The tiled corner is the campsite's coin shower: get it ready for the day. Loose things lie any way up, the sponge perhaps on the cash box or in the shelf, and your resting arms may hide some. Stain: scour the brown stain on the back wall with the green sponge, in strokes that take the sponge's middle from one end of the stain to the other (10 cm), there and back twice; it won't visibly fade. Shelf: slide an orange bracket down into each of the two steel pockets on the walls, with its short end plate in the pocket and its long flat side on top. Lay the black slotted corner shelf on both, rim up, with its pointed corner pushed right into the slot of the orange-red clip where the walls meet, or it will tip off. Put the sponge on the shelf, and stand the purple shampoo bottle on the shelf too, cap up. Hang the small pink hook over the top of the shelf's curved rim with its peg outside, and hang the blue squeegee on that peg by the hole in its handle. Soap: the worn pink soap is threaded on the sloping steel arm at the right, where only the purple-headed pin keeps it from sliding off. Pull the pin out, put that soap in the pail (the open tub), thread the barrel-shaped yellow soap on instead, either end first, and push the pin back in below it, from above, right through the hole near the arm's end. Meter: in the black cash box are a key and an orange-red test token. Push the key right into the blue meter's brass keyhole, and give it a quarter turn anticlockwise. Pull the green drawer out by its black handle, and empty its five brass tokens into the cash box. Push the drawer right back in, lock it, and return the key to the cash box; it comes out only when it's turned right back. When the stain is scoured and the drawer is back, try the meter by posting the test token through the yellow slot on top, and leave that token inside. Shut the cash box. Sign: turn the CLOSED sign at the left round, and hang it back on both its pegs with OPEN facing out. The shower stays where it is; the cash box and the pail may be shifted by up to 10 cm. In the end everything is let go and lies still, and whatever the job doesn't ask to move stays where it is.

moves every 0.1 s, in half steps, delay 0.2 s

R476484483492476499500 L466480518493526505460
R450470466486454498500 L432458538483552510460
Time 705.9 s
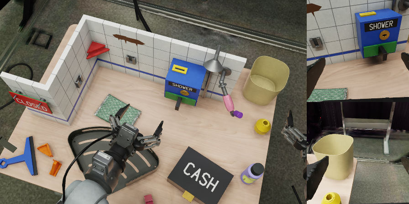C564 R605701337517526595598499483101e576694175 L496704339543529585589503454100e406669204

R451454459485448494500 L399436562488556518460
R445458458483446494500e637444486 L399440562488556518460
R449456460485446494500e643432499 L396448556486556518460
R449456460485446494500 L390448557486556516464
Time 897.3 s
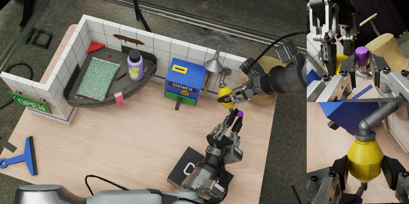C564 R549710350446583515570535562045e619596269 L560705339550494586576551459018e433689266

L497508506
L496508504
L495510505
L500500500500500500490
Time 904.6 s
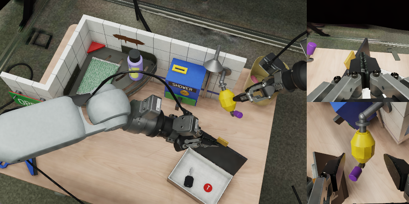C564 R558699346446583515570534563059e619582264 L542697310586550488487499401000e396644283

R531480490 L493510489515520506540
R564460480 L483522476530542515540
R584450480 L481522478534550516534
R580450479 L484520480534550516514
R578452477 L484524482534548518500
R578452479 L484524480534548516500
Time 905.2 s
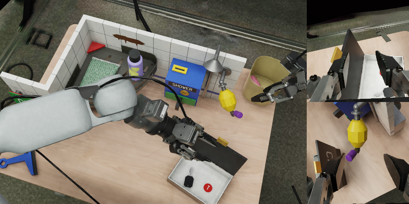C564 R572690342446583514569535563059e623578256 L538703305572564475454518413041e400643289

R549472490 L486524482536548516500
R518490500 L486528485538546518500
L488528485538548518500
L488528485538548516500e540504534
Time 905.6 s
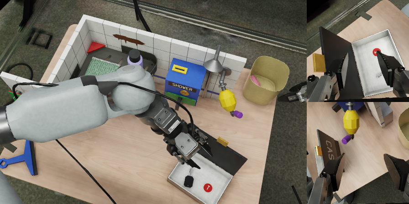C564 R582684339446583515570534563059e626575250 L534708302556578472428529437041e406643296

Re487488508 L488530487538546516500e540502532
Re483486510 L488532485538546518500
L488536483541544519500
L488540483543544521500
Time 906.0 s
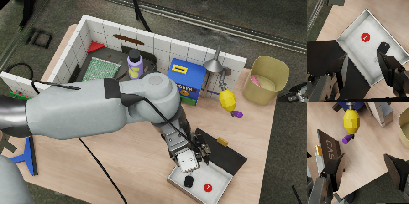C564 R582684339446583515570534563059e625574251 L531716300534593483407530479041e416643304

L488544479543542523500
L487548477543540523500e572482546
L487552475543538523500e586476548
Re489492507 L482554482545538527500
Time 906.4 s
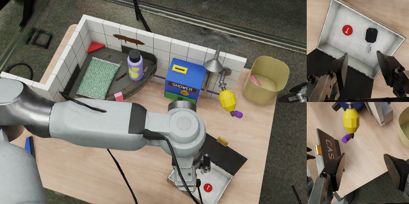C564 R582684339446583515570534563059e624573251 L529725298517598507402516515041e428644310

Re489492507 L488534481524524517500
L494512487505508505500e521492510
L496500504e500488504
hold
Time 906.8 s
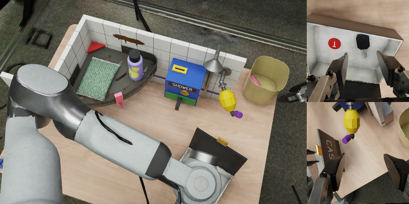C564 R582684339446583515570534563059e623572252 L527732295509597524405501533041e441643316

hold
hold
L501526506500494500500
L501552512500488500500
L500558514498490502500e521498506
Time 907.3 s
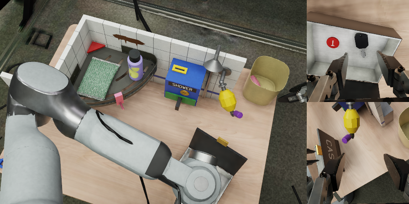C564 R582684339446583515570534563059e623572252 L527732296509596525405501532041e441642317

L499548512498494502500e523486511
L500536520
L498534514
L499522506
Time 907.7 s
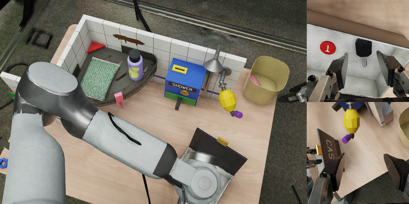C564 R582684339446583515570534563059e623572252 L528743298507597524403501526041e444642317

L498508502e509490505
Le509488507
L500500504
hold
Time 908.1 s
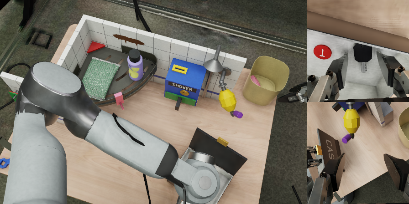C564 R582684339446583515570534563059e623572252 L527745299507597524403500526041e445642317

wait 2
L500504502
L500504500
L500504500e515480510
L500506500e518476512
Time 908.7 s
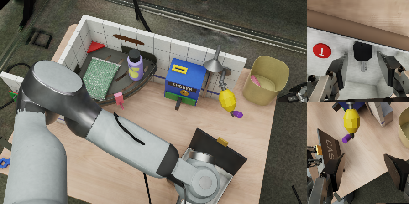C564 R582684339446583515570534563059e623572252 L527746299507597525403500526041e446641318

L498506502
L500500500
hold
L498498500
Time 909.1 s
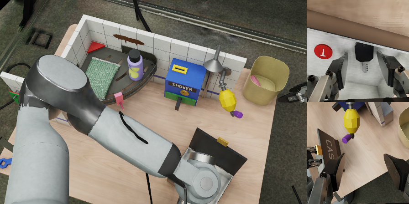C564 R582684339446583515570534563059e623572252 L528746299507597525404501526041e448639319

hold
hold
L498500500500500500460
L498500500500500500460
L498500500500500500471
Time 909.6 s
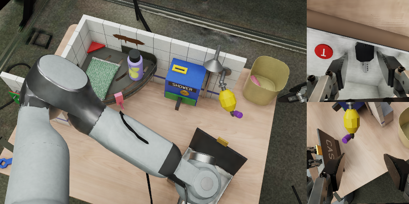C564 R582684339446583515570534563059e623572252 L528746299507597525403500526036e448639319

L500500500500500500476
L500500500500500500476
L500500500500500500476
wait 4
L498472502
L498444502
L487422528500510498490
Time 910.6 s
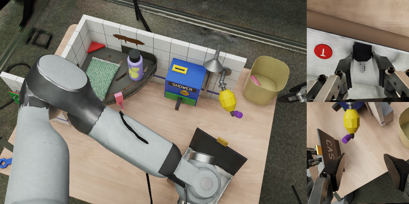C564 R582684339446583515570534563059e623572252 L528745299507597524403500526025e447637319

L473414547500520496490e436408505
L466412574502508498490e429402498
L468412584504498500490
L475422600504492498490
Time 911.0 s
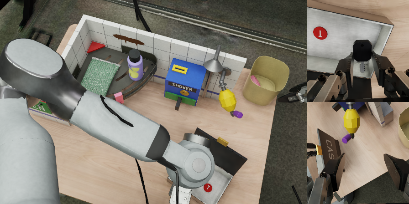C564 R582684339446583515570534563059e623572252 L522728306509597522406501534025e437624319

L480430605502492498490
L490452620
L499470629504498500490
L505484616
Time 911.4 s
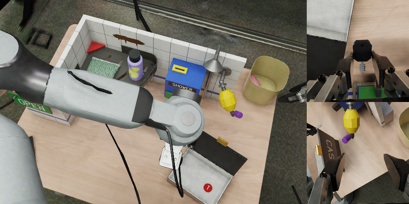C564 R582684339446583515570534563059e623572252 L518716326509597523405501531025e428613317

L512490601502500500490
L511494557
L503496524
L504498502
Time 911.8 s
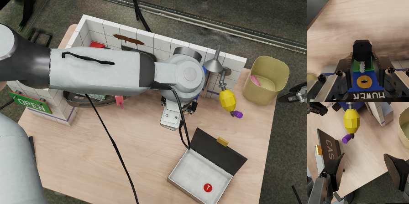C564 R582684339446583515570534563059e623572252 L519714344508597524405500531025e428611317

L504498500
hold
hold
hold
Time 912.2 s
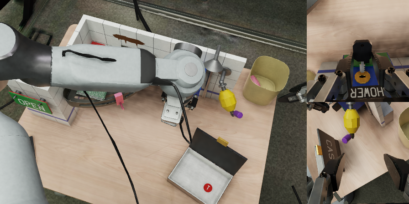C564 R582684339446583515570534563059e623572252 L519713345508597524405500531025e429611317

L502500502500498500490
L502502504498496500490
L503502506
L501500508498496500490
L501502508
L499502510
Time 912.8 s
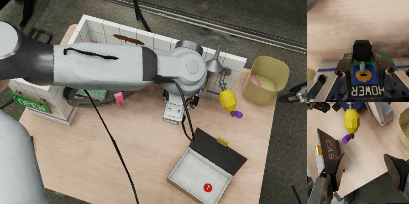C564 R582684339446583515570534563059e623572252 L520713346508597523404501529025e430611318

L499502508
L501502508
L500500500
hold
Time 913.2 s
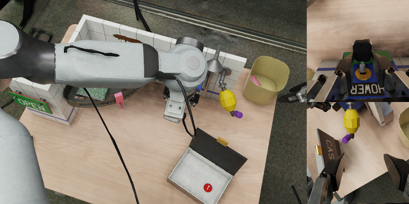C564 R582684339446583515570534563059e623572252 L520713347508597522404501529025e430611318

hold
hold
L498502500
L496502500
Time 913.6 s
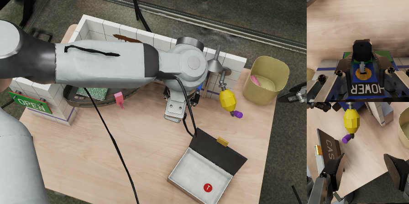C564 R582684339446583515570534563059e623572252 L520713347508597523404501529025e430611318

L496504500
L496504500
L498504502
L498504504
L499504506
L499504508
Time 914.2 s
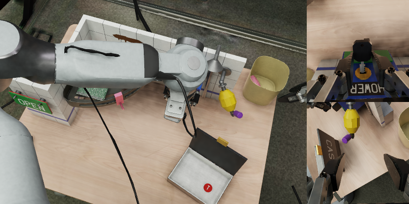C564 R582684339446583515570534563059e623572252 L520713347508597523404501529025e430611318

L501504510
L501504512
L500500500
L500500500
